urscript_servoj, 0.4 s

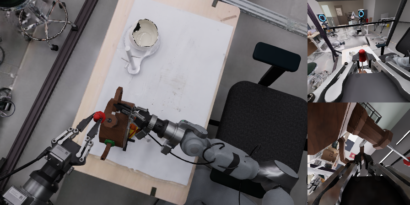R joints 104 -60 -149 118 -91 1 -4, 555 -233 268, 97 20 14, -22 48 85, 11. L joints -60 -65 93 -84 -109 1 38, 535 -172 454, 9 -93 -35, -100 -9 -1, 18. Camera 399 -233 1037, 8 -11 -99, -78 -62 1
servoj([1.8151, -1.0465, -2.5993, 2.0658, -1.5961, 0.0216, -0.0723]) # right
rq_move(227) # right
servoj([-1.0547, -1.1383, 1.6255, -1.4686, -1.9109, 0.0151, 0.6559]) # left
rq_move(210) # left

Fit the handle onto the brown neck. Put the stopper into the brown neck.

servoj([1.8107, -1.0605, -2.6009, 2.0649, -1.6694, 0.0287, -0.0525]) # right
rq_move(255) # right
servoj([-1.0547, -1.1397, 1.6275, -1.4698, -1.9107, 0.0133, 0.6545]) # left
rq_move(255) # left
